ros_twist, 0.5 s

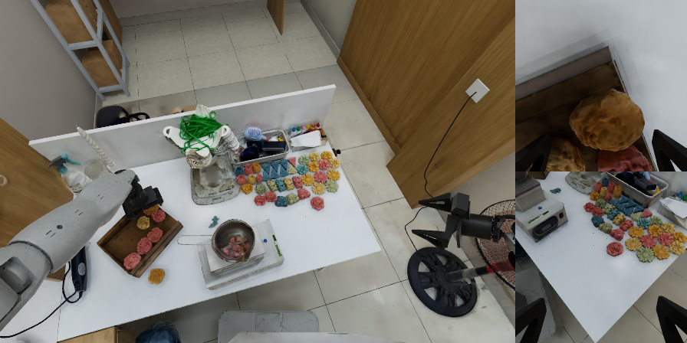R 395 -386 295, 39 73 -56, 88 -47 1, 89. L 509 462 58, -1 0 -100, 52 -85 -1, 82. Base. Head 0 60. Camera 160 59 956, 50 0 -87, 0 -100 0

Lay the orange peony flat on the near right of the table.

right_twist: {linear: {x: 0.000, y: 0.000, z: 0.000}, angular: {x: 0.00, y: 0.00, z: 0.00}}
right_gripper: {position: 0.089}
left_twist: {linear: {x: 0.011, y: 0.006, z: -0.024}, angular: {x: -0.01, y: -0.01, z: 0.02}}
left_gripper: {position: 0.076}
cmd_vel: {linear: {x: 0.000, y: 0.000}, angular: {z: 0.000}}
head: {pan: 0.00, tilt: 0.00}
